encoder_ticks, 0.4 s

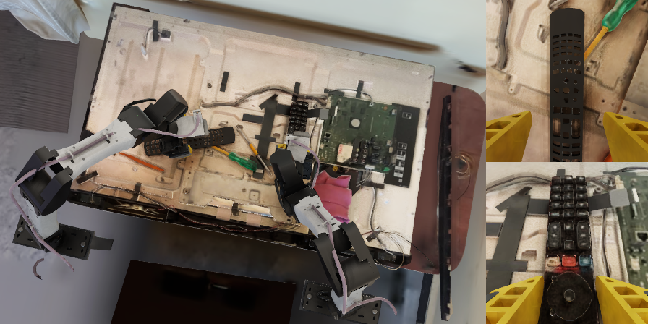R joints 38 107 49 10 25 23, 380 -190 40, 74 4 -68, 8 -100 2, 47. L joints -36 114 83 -40 13 29, 342 105 80, 14 -37 -92, -93 -37 1, 66. Camera 57 -118 1471, 18 4 -98, 22 -98 0
2478,3266,2602,2166,2331,2313,47,1637,3341,2996,1596,2196,2383,66

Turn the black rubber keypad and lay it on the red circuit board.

2475,3269,2594,2172,2320,2313,36,1637,3341,2996,1596,2196,2383,65
